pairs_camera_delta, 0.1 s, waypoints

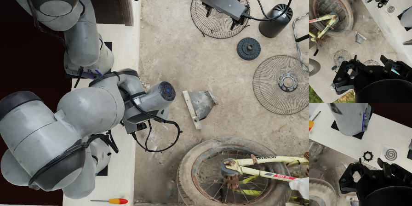R -106 64 1211, -43 31 85, -37 -92 15, 65. L 223 -274 986, -2 43 90, -82 -53 23, 88. Camera 1438, 1 -17 -99

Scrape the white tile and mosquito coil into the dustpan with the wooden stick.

R: position x=-1 y=+1 z=-4 rotation rx=+0.3 ry=+0.8 rz=+0.1 grip=-1 | L: position x=+0 y=+0 z=+0 rotation rx=-0.3 ry=+0.2 rz=+0.3
